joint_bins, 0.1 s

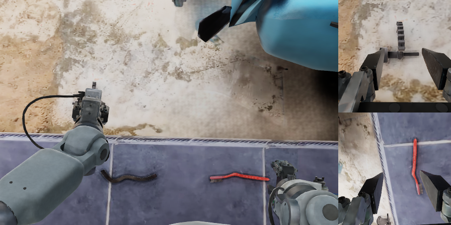R joints -95 64 12 121 109 25 58, 242 -175 300, 34 8 -94, -94 1 -34, 50. L joints 59 -59 17 -67 -51 12 -32, 419 299 122, 56 17 -81, 3 -98 -18, 48. Camera 106 49 1338, 24 3 -97, 11 -99 0

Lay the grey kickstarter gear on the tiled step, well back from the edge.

128 128 128 128 128 128 128 127 121 121 130 146 130 123 136 110
